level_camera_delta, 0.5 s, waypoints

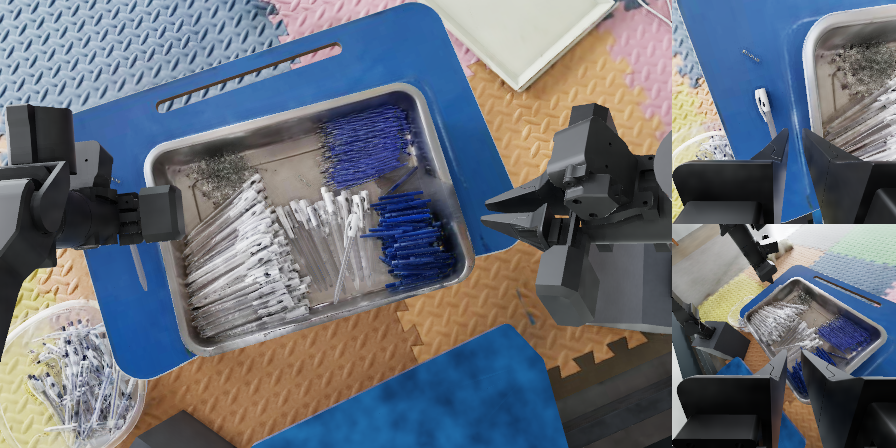R 146 488 96, -76 65 8, 34 29 89, 13. L -262 680 120, 6 99 15, 99 -7 10, 13. Camera 761, 0 98 17, 100 0 0

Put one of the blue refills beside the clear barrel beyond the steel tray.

R500500500500500500501 L638504575509580500502
